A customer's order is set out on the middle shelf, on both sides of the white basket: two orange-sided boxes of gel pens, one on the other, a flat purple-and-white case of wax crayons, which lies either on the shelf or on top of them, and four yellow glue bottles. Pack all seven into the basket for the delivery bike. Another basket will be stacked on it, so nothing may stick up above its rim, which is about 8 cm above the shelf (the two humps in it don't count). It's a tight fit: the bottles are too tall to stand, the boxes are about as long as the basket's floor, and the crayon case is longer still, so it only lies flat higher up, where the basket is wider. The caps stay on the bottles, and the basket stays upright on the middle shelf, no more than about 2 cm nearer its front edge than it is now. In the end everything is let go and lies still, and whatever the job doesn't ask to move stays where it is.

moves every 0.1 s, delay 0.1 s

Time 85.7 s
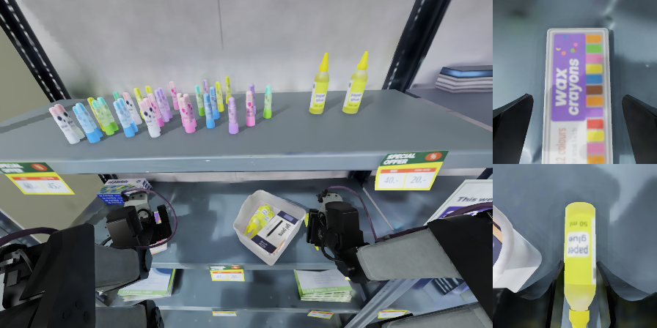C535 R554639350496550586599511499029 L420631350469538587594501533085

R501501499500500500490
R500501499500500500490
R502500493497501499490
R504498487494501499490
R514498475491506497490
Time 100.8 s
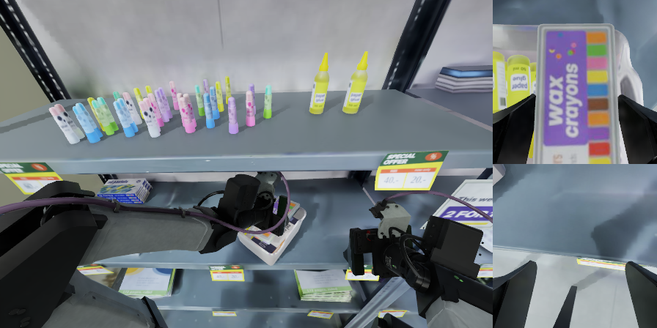C535 R575623320490556582599502510087 L523616347565541564575484435074

R501494504503499498500
R502497502
R502499501
hold
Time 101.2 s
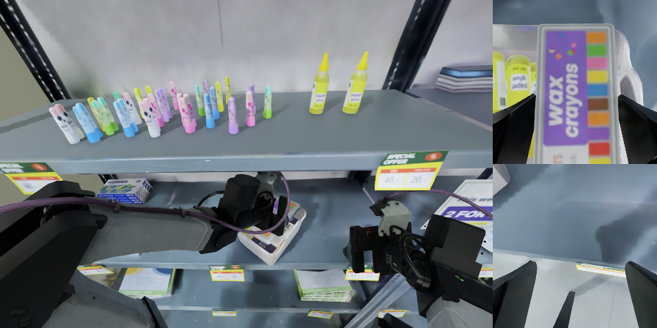C535 R575621322489554584599501512087 L523616347565541564575484435074

hold
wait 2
L497503502498500499490
L495506503497499498490
L496509503495499497490
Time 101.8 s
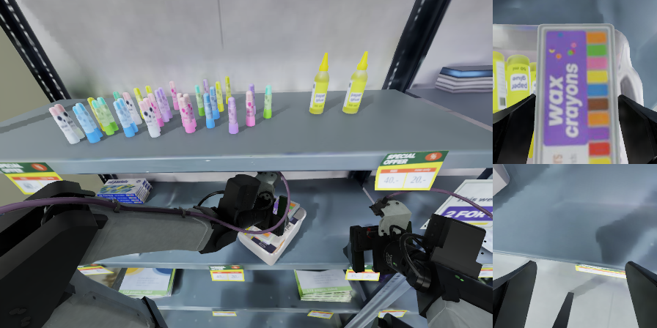C535 R575621322490553584599501512087 L523616347565541564575484435074

L499510501494500495490
L500511500494501495490
L500511498494501495490
L499512498495501496490
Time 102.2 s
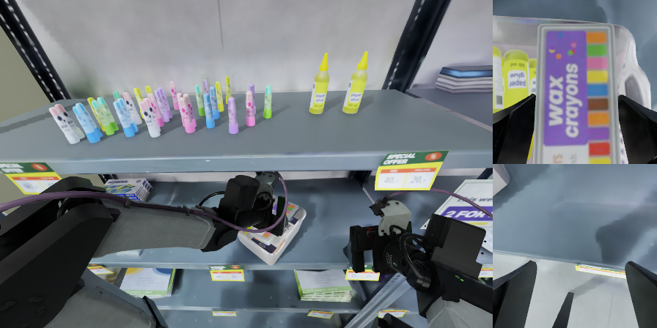C535 R575621322490553584599501512087 L523619348565543563575479437074

L498513497495501497490
L497511497496501498490
L498511495497501498490
L500511493497501499490
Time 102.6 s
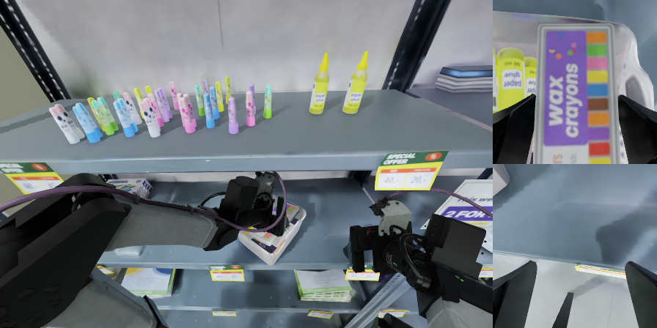C535 R575621322490553584599500512087 L524621348566544561574476437074

L501512491497502499490
L500513491497502500490
L499512491497502500490
L499511491497502500490
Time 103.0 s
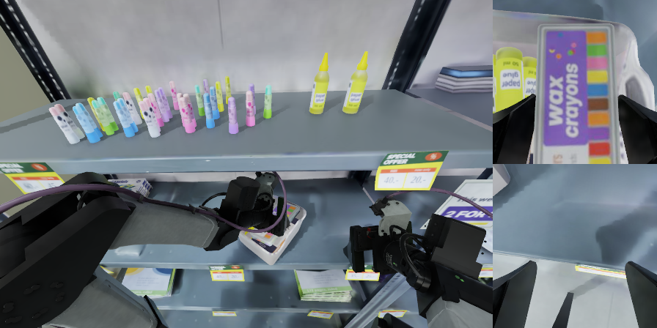C535 R575621322490553584599500512087 L524621348566544561574475437074

L498510492
L498510492
L498510492
L498510492
L498509493
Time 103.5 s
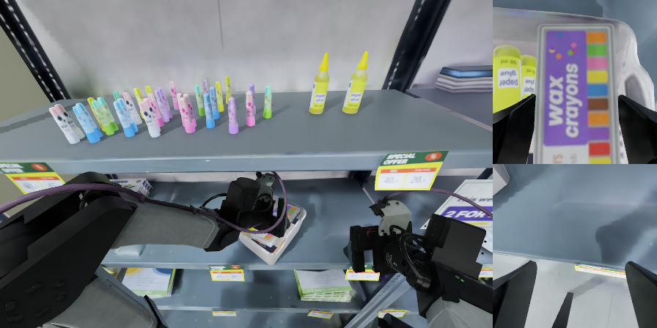C535 R575621322490553584599500512087 L524622347567544560574475437074

L499506495
L500501498
hold
hold
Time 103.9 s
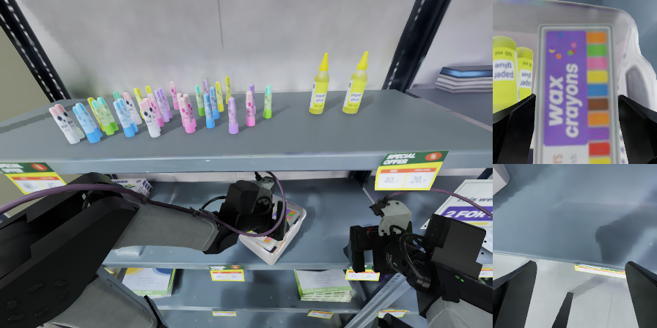C535 R575621322490553584599500512087 L524624346567545559573474437074

hold
hold
L499501500500500500514
L499501500500500500507
L499501500500500500505
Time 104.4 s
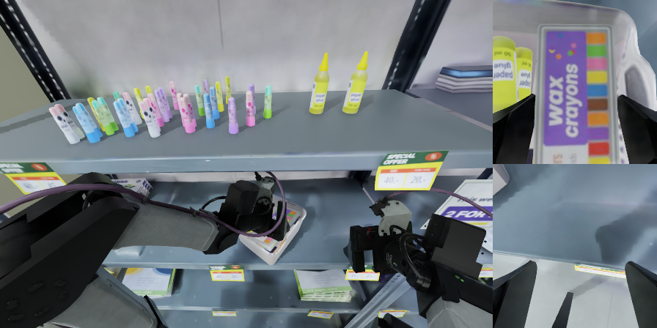C535 R575621322490553584599500512087 L524623346568544559572474436079

L498503499
L497504499
L498503499
L498502500
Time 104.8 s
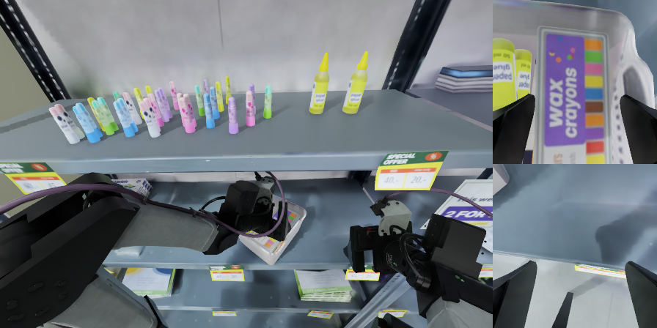C535 R575621322490553584599500512087 L524623346568544559572473436081

L492495499500498501500
L487488498501496501500
L473483497502490502500
L461481496502484503500
L464489498501485504500
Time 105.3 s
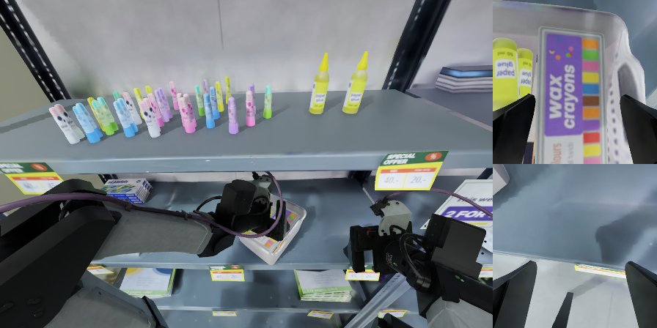C535 R575621322490553584599500512087 L522619344568541561573474437081

L459499496498482507500
L453507493496479510500
L451509491496479511500
L448506490497478511500
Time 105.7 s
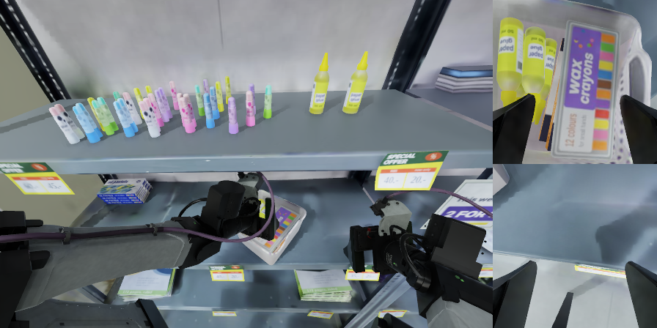C535 R575621322490553584599500512087 L514615343560541569580475445081

L447508489496477512500
L450511489495479512500
L447513488495478512500
L445515486494478513500
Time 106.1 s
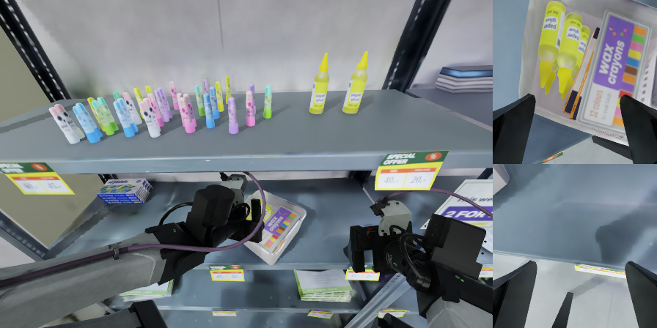C535 R575621322490553584599500512087 L501613339543544579590479462081

L447516485495479512500
L445515485495479512505
L443517484494479513505
L444517484494480513500
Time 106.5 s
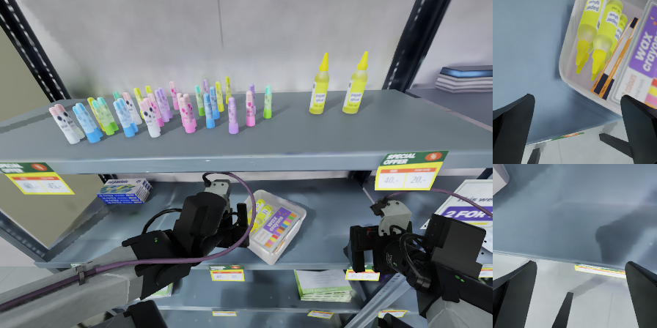C535 R575621322490553584599500512087 L489615335528548583596483477084

L442517483494479513500
L439518482494479514500
L440516482494479513500
L439515482495479513500
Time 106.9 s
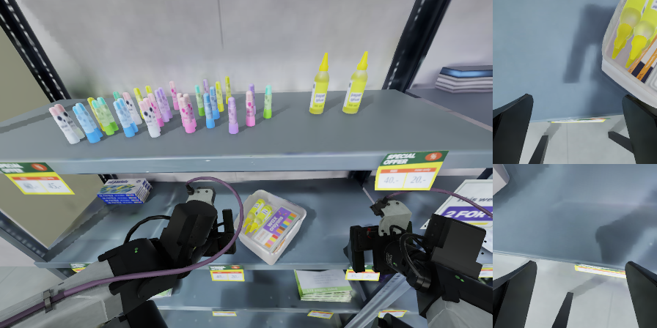C535 R575621322490553584599500512087 L477617331513552584599488492085

L443514482495480513500
L447515483495481513500
L453513484495484512500
L463510487496487511500
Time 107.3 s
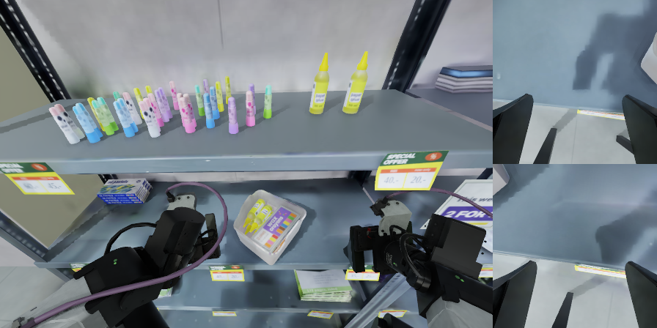C535 R575621322490553584599500512087 L466618327498554584599492507085

L466507489497488509500
L469505490498488508500
L469503491499488507500
L471503492499489507500
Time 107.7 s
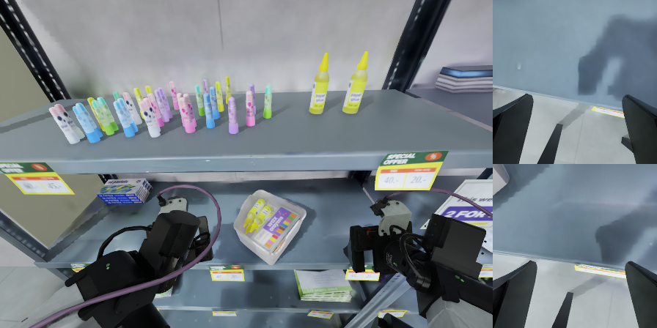C535 R575621322490553584599500512087 L460620326490555583599495515085

L472503492499489507500
L473504492499490507500
L473503492499490506500
L474503492499491506500
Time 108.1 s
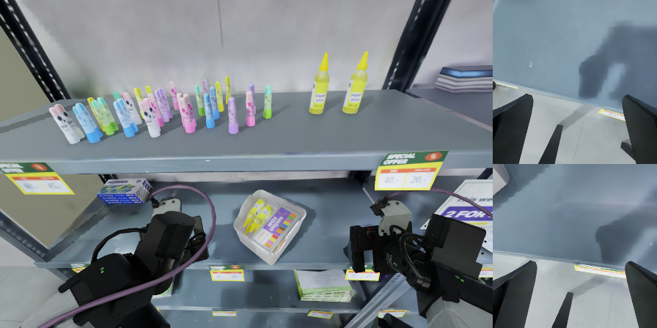C535 R575621322490553584599500512087 L457619325485554583598495521085

L478503492499492507500
L483504492498495507500
L485504492497496507500
L485503493498496507500
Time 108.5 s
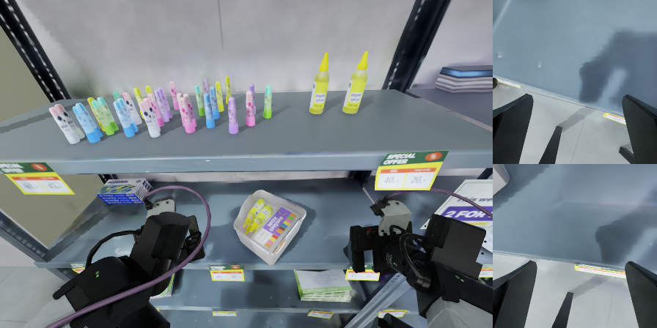C535 R575621322490553584599500512087 L454619325482553583597494525085

L486503493498496507500
L486503493498496507500
L487503494498496506500
L491502496499497504500
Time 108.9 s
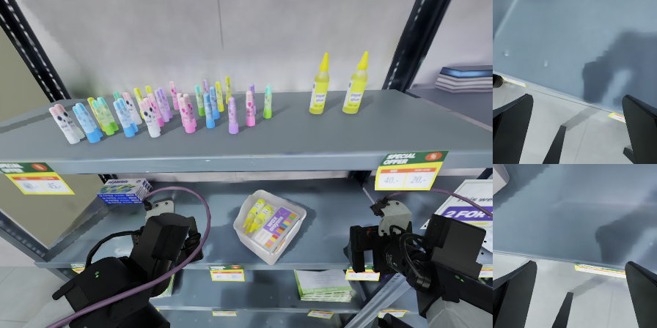C535 R575621322490553584599500512087 L452620324479553582596497527085

L495501497
L498501499
L500500500
hold
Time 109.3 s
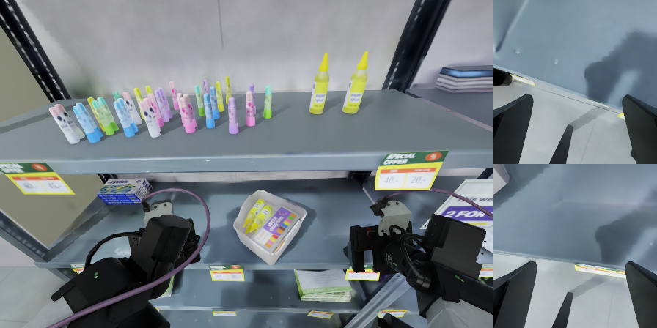C535 R575621322490553584599500512087 L450620323475553581596501529085

hold
hold
hold
hold
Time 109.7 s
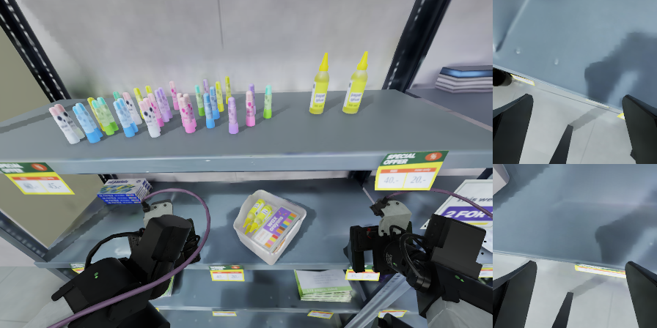C535 R575621322490553584599500512087 L450620323475553581596501529085

hold
hold
hold
hold
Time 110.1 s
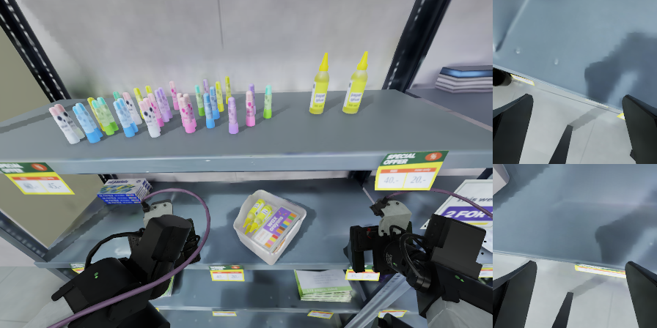C535 R575621322490553584599500512087 L450620323475553581596501529085

hold
hold
hold
hold
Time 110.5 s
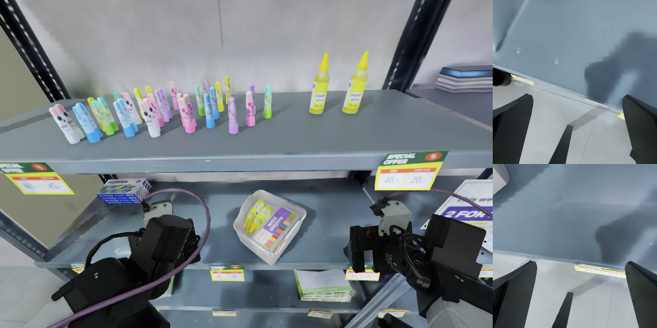C535 R575621322490553584599500512087 L450620323475553581596501529085

done
